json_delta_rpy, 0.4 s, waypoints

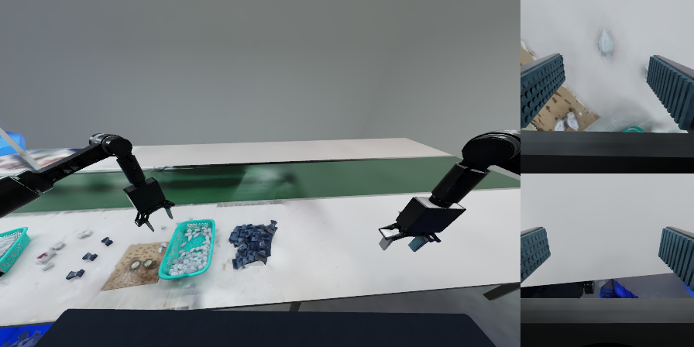R 377 -441 92, 2 1 -100, -4 -100 -1, 84. L 507 431 48, 0 0 -100, 82 -57 0, 69. Base. Camera 100 1 559, 84 1 -54, 1 -100 -1

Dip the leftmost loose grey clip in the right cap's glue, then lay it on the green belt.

{"right": {"position": {"x": 0.2, "y": 0.0, "z": 0.0}}, "left": {"position": {"x": 0.8, "y": 1.9, "z": -4.6}, "rotation": {"roll": 0.0, "pitch": 0.0, "yaw": 3.6}, "grip": 0.59}}
